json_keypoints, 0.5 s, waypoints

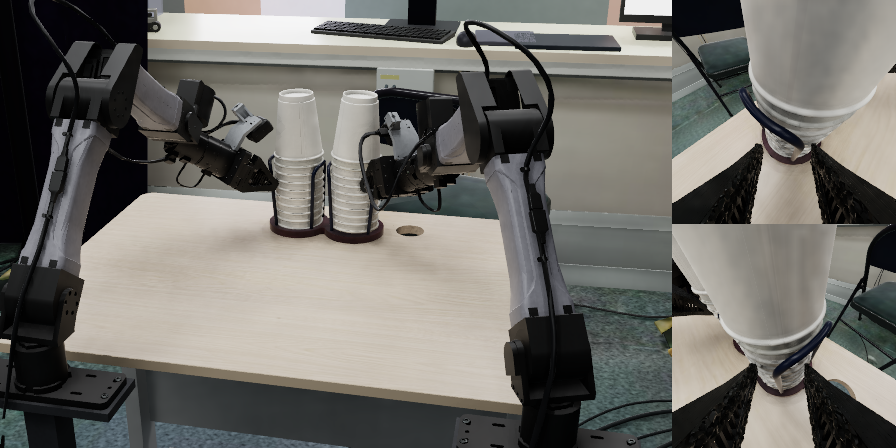R 559 -18 106, 58 68 -45, 71 -69 -13, 47. L 565 180 95, 55 -63 -55, -74 -67 4, 47. Camera -868 -253 641, 90 19 -39, 21 -98 0
{"right": {"points": [489.9, -99.2, 160.8, 535.5, 5.3, 110.6, 583.0, -40.7, 102.3]}, "left": {"points": [499.4, 256.7, 160.8, 540.3, 158.1, 96.6, 589.5, 202.9, 93.8]}}

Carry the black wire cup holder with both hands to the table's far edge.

{"right": {"points": [459.8, -137.3, 171.1, 504.4, -33.2, 119.3, 552.8, -78.6, 112.5]}, "left": {"points": [469.2, 286.5, 175.6, 507.9, 186.5, 112.2, 557.7, 231.0, 107.7]}}
